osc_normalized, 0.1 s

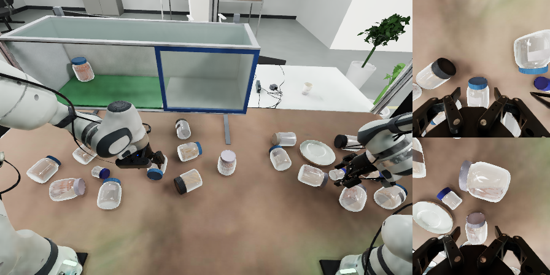R 355 -553 111, 19 30 -94, -92 40 -5, 88. L 366 268 117, 8 -7 -99, 0 100 -7, 87. Camera -144 34 822, 71 -1 -71, 2 -100 3

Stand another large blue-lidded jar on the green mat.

[-0.001, 0.001, -0.002, 0.000, 0.000, 0.005, -1.00, -0.001, 0.003, 0.000, 0.000, 0.000, 0.000, -0.99]
